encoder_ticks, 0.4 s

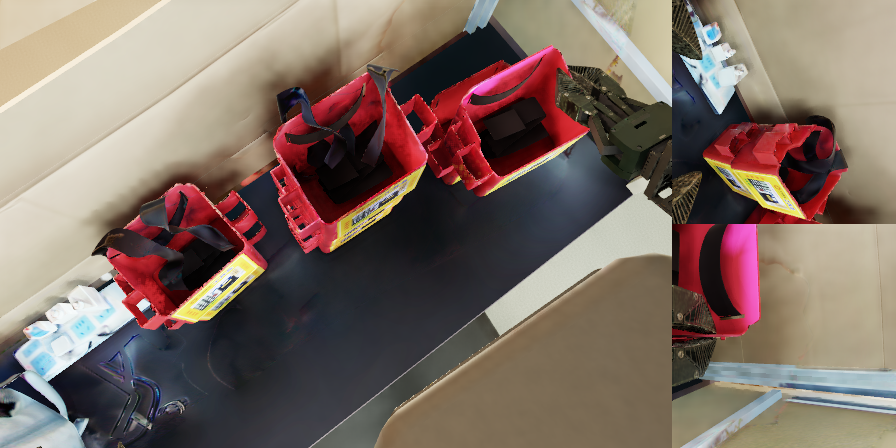R joints 59 -18 -24 -135 -32 10 2, 309 -378 289, 91 -1 -41, -2 -100 -3, 3. L joints 70 26 39 -126 27 3 -36, 226 382 260, 73 -38 -57, -46 -89 -1, 95. Camera 179 50 992, 15 -9 -98, -51 -86 0
2721,1840,1780,513,1687,2157,2074,3,2842,2342,2493,619,2360,2085,1638,95

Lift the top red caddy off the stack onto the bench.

2806,1878,1921,632,1805,1930,2076,0,2842,2342,2493,619,2360,2085,1638,95
